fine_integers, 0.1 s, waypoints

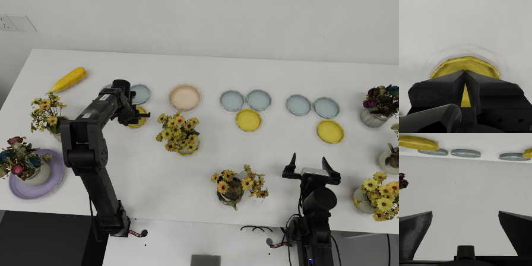R 239 -332 124, 98 -14 -12, 14 99 -7, 88. L 405 324 18, 20 0 -98, -5 100 -1, 0. Camera -87 22 889, 46 2 -89, 5 -100 0
23855,-33247,12373,619,16974,-1636,8820,40532,32411,1762,-733,29390,-47,0

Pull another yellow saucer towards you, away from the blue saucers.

23855,-33247,12392,618,16969,-1637,8820,35901,32578,1510,-723,29174,11,0
